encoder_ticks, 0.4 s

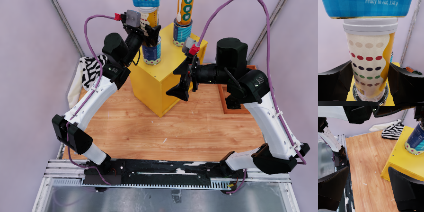R joints 39 78 110 -50 -35 -11, 205 -22 470, 25 94 -25, 97 -25 0, 88. L joints -30 90 94 16 0 0, 437 62 527, 82 -46 35, -49 -87 0, 65. Camera -176 7 939, 51 3 -86, 2 -100 -2
2496,2937,3301,1478,1651,1928,88,1710,3069,3115,2234,2048,2053,65

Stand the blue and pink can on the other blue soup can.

2496,2937,3301,1478,1651,1928,89,1709,3080,3100,2210,2048,2053,89
